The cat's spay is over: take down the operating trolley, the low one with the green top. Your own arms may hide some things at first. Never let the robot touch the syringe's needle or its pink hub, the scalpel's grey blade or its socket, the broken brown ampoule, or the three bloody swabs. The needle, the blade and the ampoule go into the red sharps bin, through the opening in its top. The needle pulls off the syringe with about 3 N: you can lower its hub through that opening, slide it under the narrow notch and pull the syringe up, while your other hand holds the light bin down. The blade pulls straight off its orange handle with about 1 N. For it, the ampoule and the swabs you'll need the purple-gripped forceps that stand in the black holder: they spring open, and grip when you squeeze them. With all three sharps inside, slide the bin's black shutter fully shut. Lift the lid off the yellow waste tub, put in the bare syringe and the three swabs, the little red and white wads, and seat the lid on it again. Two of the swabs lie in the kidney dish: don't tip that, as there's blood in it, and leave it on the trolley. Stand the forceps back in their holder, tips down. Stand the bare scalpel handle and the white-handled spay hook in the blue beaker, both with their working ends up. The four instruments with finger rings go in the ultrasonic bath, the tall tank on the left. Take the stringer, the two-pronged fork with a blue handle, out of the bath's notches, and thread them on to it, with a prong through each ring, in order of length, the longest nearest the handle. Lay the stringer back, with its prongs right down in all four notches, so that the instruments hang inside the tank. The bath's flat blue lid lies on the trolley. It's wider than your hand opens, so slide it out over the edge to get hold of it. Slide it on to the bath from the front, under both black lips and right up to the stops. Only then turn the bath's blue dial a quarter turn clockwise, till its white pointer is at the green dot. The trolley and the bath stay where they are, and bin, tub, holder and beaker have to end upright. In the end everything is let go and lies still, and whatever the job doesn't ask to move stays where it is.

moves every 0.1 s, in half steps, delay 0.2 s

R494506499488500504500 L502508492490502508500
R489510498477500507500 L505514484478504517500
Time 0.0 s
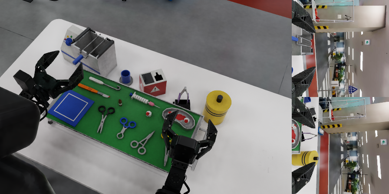C557 R537702375532509594595502468094e481691235 L439693427551488585586502449095e352694304

R480504497463498510500e566496500 L508514472465506526500e452484520
R479506496452498513500e587504534 L510516464459506533500e464490544
R472496499449494511500 L516512458456510537500
R478494501448496513500 L516508463455510536500
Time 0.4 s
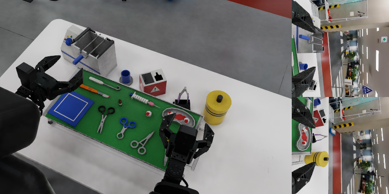C557 R534708374530534589594504467094e486691238 L440700423553515583584503446095e348693307

R479494504447496514500e579512677 L511506467454508537500
R475494506446498516500e635470667 L514508466453510539500e614508662
R482506496435494514500e679428640 L516510463449510541500e577466711
R481510486421492517500e723378623 L507516462444514550500e521418745
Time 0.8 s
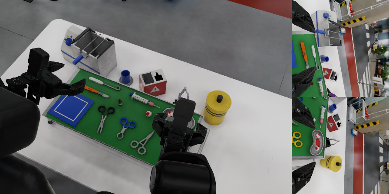C557 R527711374523563574595504468094e499694257 L443706415550552570580504440095e355696321

R485508474416492519500e739338611 L503518453436520559500e462344788
R503512460408496516500e733308610 L490522447424520571500e458288805
R531522442411504511500e694316593 L460532454419514579500e477264786
R559528431418512504500e645338573 L423546469417504590500e502258750
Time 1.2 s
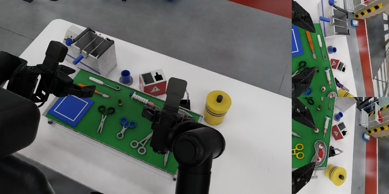C557 R516711379511577564597507475094e517685271 L453708408550568554574499433095e360690344

R574522440441514497500e595378540 L394548496431494586500e511286692
R560510471475510492500e549428511 L389538521446486577500e517324637
R521502492496504495500 L409518538470484552500e512382580
R504500498 L455502538495490523500e505446531
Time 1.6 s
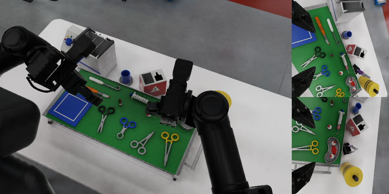C557 R520715372507595531596502471094e539664282 L455713396532593520565494425095e361669372

L489502510501498506500
hold
hold
hold
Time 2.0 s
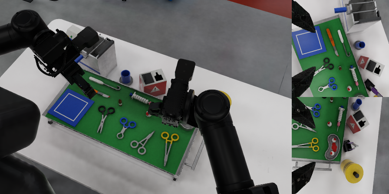C557 R521715371509595530595501470094e541661281 L446715401515598515570500429095e362656381

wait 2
R520498510507502497460 L517502503501514498460
R540498520516506493460 L534504506500528496460
R573496533529514487460 L556504508501544491460
R593496543538518484469e512496439 L567506513500556488460e571478515
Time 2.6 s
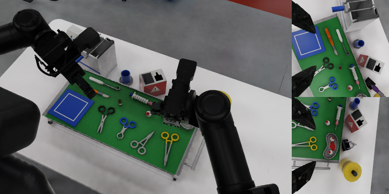C557 R524715373511594533595500469084e541661280 L448715401517598514565500424083e365656382

R601494541541518483486e512496435 L576504514500560488473e569466517
R604496538538518481494 L574500517502564489483
R583502530532516487500 L582502515503572488493e530414528
R564504525525512490500 L589504515503584488500e526396530
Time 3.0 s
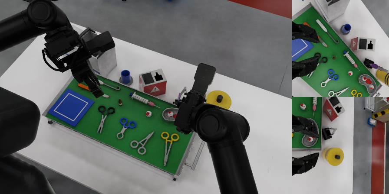C557 R544713383527579556591499458047e543662270 L460718403528596507536496407037e376652384

R544504516517508492500 L599502518505596484500e535394526
R531504510512506496500 L601504519507610485500e549406520
R517504503506504499500 L589506512507614488500e556426511
R508504498 L570510508508610495500e566448503
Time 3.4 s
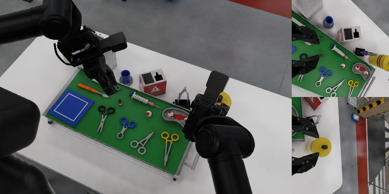C557 R556712389537565566587500451046e541664264 L475719406538592499510495401034e380643387

L537514504508590502500e558468498
L513516506509560505500e545486495
L500510512505518503500
L500502504
